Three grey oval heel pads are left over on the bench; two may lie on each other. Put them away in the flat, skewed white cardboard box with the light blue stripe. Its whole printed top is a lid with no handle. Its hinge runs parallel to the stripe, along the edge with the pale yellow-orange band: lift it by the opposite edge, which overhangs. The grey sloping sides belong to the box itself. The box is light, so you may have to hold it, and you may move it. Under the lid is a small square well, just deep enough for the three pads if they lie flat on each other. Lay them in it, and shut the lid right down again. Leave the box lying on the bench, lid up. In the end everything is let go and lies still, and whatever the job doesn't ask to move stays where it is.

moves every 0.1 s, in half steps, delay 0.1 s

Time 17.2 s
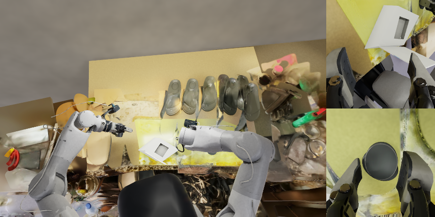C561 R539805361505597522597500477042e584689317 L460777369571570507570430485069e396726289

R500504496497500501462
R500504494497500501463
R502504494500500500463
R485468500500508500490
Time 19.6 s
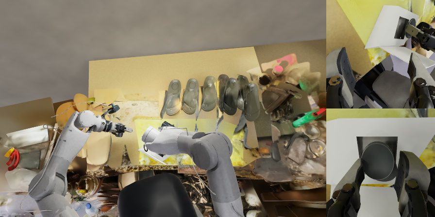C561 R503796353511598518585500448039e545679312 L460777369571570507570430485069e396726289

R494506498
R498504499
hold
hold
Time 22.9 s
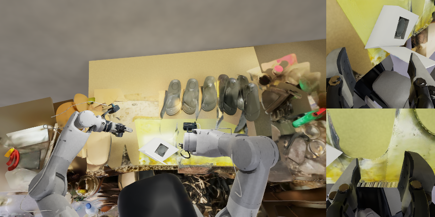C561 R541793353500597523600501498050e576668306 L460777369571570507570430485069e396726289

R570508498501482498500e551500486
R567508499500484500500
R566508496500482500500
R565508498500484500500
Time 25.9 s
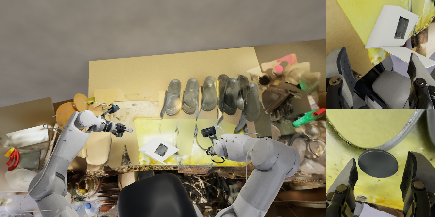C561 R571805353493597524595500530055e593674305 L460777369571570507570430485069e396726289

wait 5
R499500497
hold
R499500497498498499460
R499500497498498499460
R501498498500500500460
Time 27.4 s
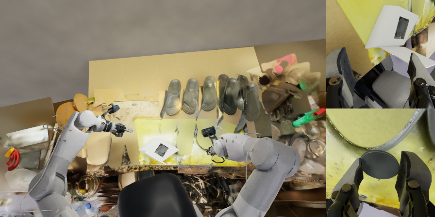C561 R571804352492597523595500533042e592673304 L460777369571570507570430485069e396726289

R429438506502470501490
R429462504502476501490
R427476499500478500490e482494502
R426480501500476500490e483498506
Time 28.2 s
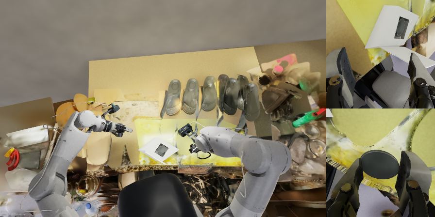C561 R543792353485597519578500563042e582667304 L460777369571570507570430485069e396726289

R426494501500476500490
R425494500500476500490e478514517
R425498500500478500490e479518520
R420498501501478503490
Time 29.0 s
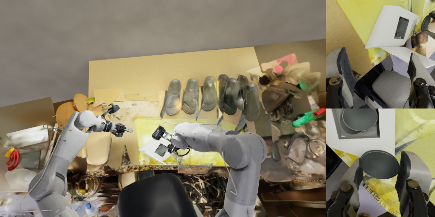C561 R513790353479597513554500584041e568671310 L460777369571570507570430485069e396726289

R465512501500490500490e490522515
R466516499499490502490
R471516497500490500490
R477514499500490500490
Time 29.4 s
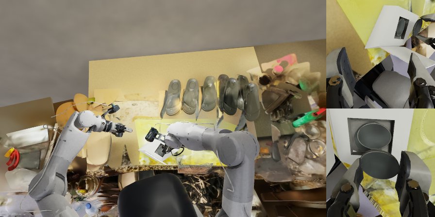C561 R506793353479597512547500588041e565675313 L460777369571570507570430485069e396726289

R479510498500492500490
R483508500
R483508500500496500490
R486508499500494500490
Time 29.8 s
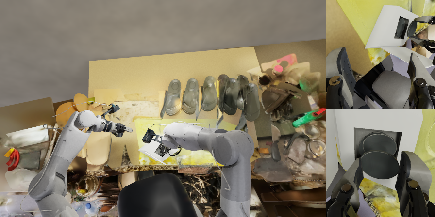C561 R503795353478597511543500590041e562677314 L460777369571570507570430485069e396726289

R486508499500494500490
R486506499500496500490
R490504498
R494502498
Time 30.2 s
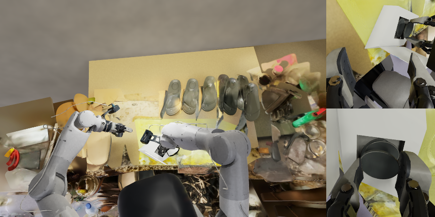C561 R501796353478597510540500592041e560678315 L460777369571570507570430485069e396726289

hold
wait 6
R497512501
R495522502
R497524501
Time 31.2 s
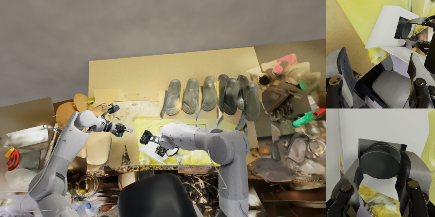C561 R499798353478597510540500592041e559679315 L460777369571570507570430485069e396726289

R502520501
R504510501500500500514
R504504501500500500508
R501500503500500500506
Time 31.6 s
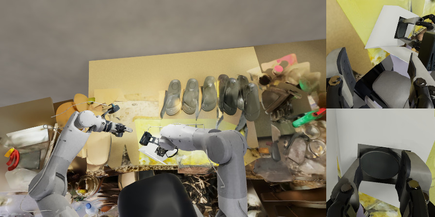C561 R499801353478597510539500592046e558681316 L460777369571570507570430485069e396726289

R502500501
hold
hold
R502488501
R502472501
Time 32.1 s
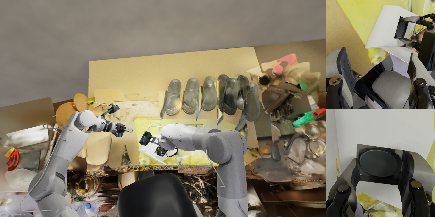C561 R499800353478597510539500592049e558681316 L460777369571570507570430485069e396726289

R496434494500506500500
R490404487500510500500
R480392481502510501484e536452469
R478396474502512501484e535458471
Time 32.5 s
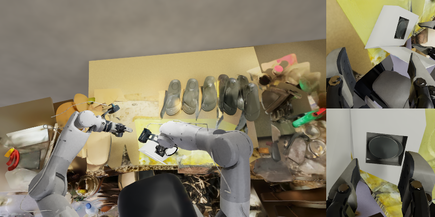C561 R499787351480597510544500590046e561673311 L460777369571570507570430485069e396726289

R466404456499510502476
R462410449500510500483
R458450443500508500480
R460488443502506501487e488494493
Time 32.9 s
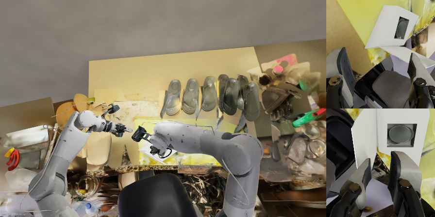C561 R493770343481597511553500585017e564665305 L460777369571570507570430485069e396726289

R468506446500504500494e488504504
R479504466
R488516482498502499500
R494528489
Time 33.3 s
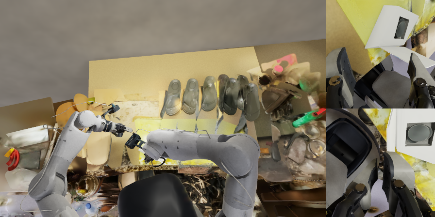C561 R488770335481597512555500583005e562665305 L460777369571570507570430485069e396726289

R494532487498502499500
R496526490
R497522492500502500500
R498516493500504500500
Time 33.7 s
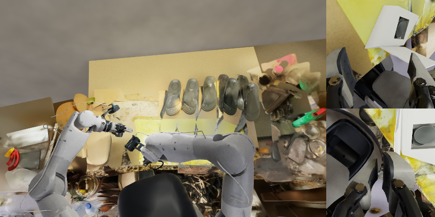C561 R487775333482598513557500582004e560667307 L460777369571570507570430485069e396726289

R498514493
R498514495
R498514495
R498514495499502497500
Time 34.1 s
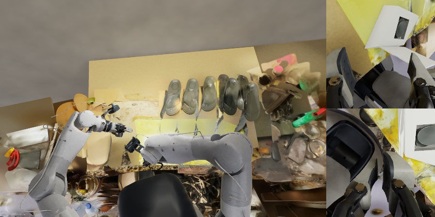C561 R486778332482598513558500581004e559668308 L460777369571570507570430485069e396726289

R500510496e501512509
R499504497e505508509
hold
hold
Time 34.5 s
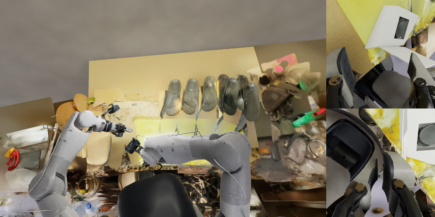C561 R486779332483598513559499581004e559670309 L460777369571570507570430485069e396726289

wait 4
R514488525
R528478550
R527478552
R530492550
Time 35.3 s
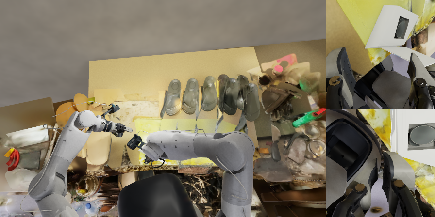C561 R489777337483598512558500581004e561670309 L460777369571570507570430485069e396726289

R535502557
R537504558e529518514
R533518552e525526518
R532534549
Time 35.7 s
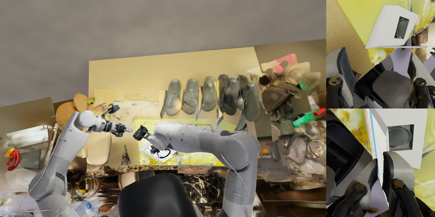C561 R496777348483598513558499581004e565672310 L460777369571570507570430485069e396726289

R531534542
R526544536
R522552532
R520552525
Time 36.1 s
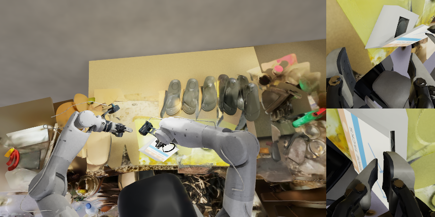C561 R501784356483598513558500581004e567677314 L460777369571570507570430485069e396726289

R513546516e506534517
R507540509e507532516
R503534503
R501524503
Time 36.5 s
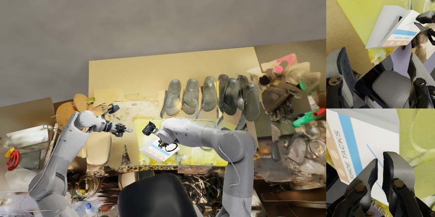C561 R503793359483598512559500581004e567683318 L460777369571570507570430485069e396726289

R503520503
R503512503
R502512501
R500512500
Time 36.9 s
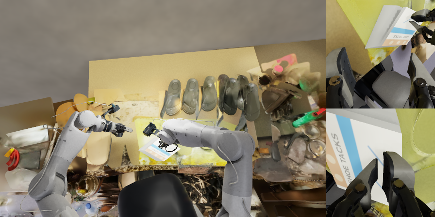C561 R503796359483598512559500581004e567686319 L460777369571570507570430485069e396726289

R500516500
R500514500
R500514500
R500510500
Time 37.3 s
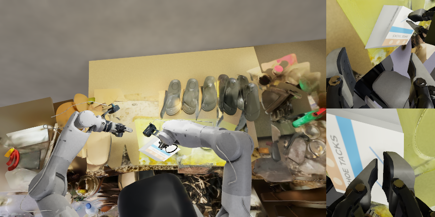C561 R503799359483598512559500581004e567687319 L460777369571570507570430485069e396726289

R502506501
hold
hold
hold
hold
R500504500
R500504500
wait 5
R500504500
R500500500
hold
hold
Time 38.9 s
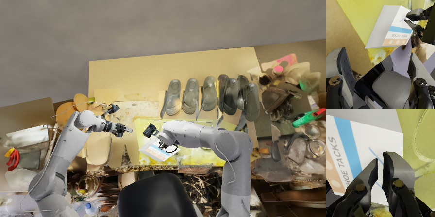C561 R503800359483598513559500581004e566687319 L460777369571570507570430485069e396726289

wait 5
R503456499500500500516
R506414496500500500516
R510396497503500503537
R516404491501500503530e550458470
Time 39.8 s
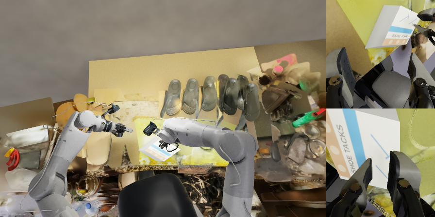C561 R505790358484598512559500581024e569682317 L460777369571570507570430485069e396726289

R523412485500500500540e554466472
R523414485501500503531
R512446492503500503519
R501480498502500501505
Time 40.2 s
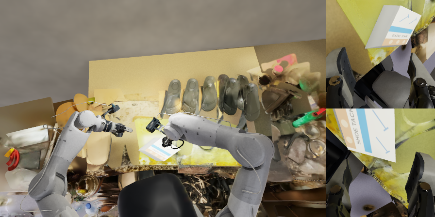C561 R510774356484598512559500581072e578675311 L460777369571570507570430485069e396726289

R497496497
R498496499
R497496501
R497496501
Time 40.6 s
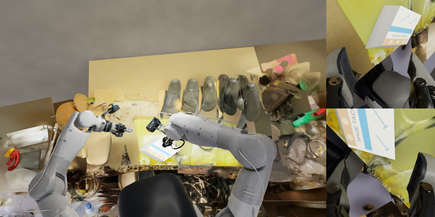C561 R510773355484598512559500581075e579674310 L460777369571570507570430485069e396726289

hold
hold
hold
hold
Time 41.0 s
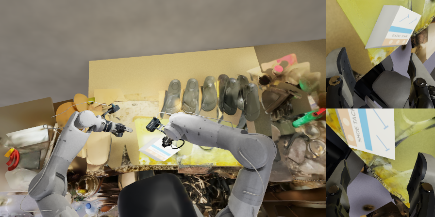C561 R510773355484598512559500581075e579674310 L460777369571570507570430485069e396726289

hold
hold
hold
hold
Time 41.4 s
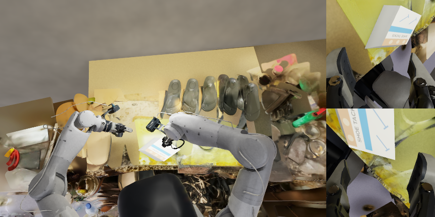C561 R510773355483598512559500581075e579674310 L460777369571570507570430485069e396726289

hold
hold
hold
hold
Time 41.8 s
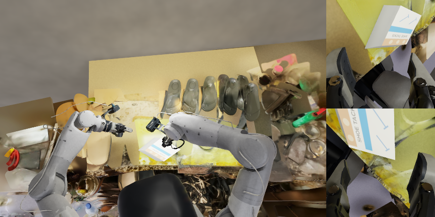C561 R510773355483598512559500581075e579674310 L460777369571570507570430485069e396726289

done
